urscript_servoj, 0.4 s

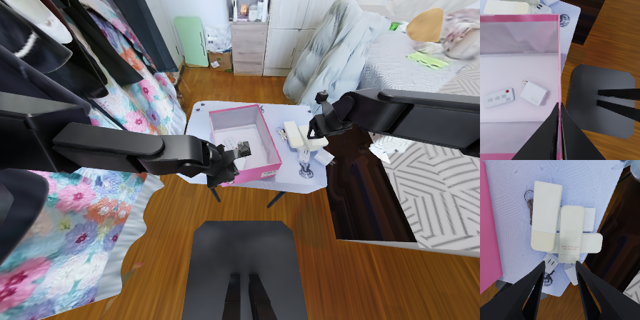R joints -72 54 92 -110 -85 -43 60, 539 -253 92, 22 6 -97, 25 -97 0, 47. L joints 69 -42 -105 128 62 13 -43, 387 37 95, 12 -55 -82, -98 -20 -1, 2. Torso joints 120. Base. Camera 220 24 472, 49 0 -87, 0 -100 0
servoj([-1.2483, 0.9420, 1.6126, -1.9261, -1.4903, -0.7465, 1.0401]) # right
rq_move(134) # right
servoj([1.2117, -0.7252, -1.8393, 2.2420, 1.0756, 0.2337, -0.7564]) # left
rq_move(249) # left
set_torso([0.120])
set_base([0.000, 0.000, 0.0000])

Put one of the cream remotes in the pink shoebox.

servoj([-1.2154, 0.9484, 1.6136, -1.8994, -1.4887, -0.7319, 1.0059]) # right
rq_move(133) # right
rq_move(255) # left
set_base([0.000, 0.000, -0.0002])
